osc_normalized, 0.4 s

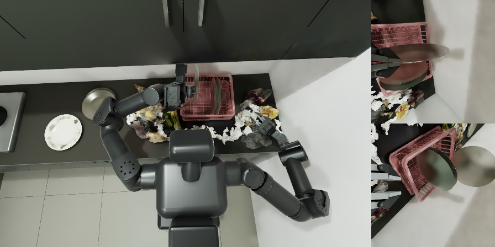R 334 -393 210, 80 49 -34, 59 -66 46, 22. L 446 -34 367, 55 -44 -71, -32 -90 31, 2. Camera -28 18 1238, 30 -1 -95, -3 -100 0

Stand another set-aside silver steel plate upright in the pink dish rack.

[0.000, 0.000, 0.000, 0.000, 0.000, 0.000, 0.59, 0.004, -0.413, -0.259, -0.092, 0.245, 0.070, 1.00]
